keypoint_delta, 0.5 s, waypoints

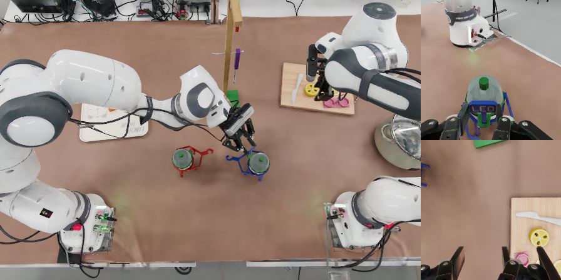R 377 778 478, -1 100 0, 14 0 99, 50. L 131 865 297, 59 62 -51, -65 0 -76, 35. Camera 1045, -1 93 36, 100 1 0

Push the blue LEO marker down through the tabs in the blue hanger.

R500500500501500504499500496 L498514500526499528480498475
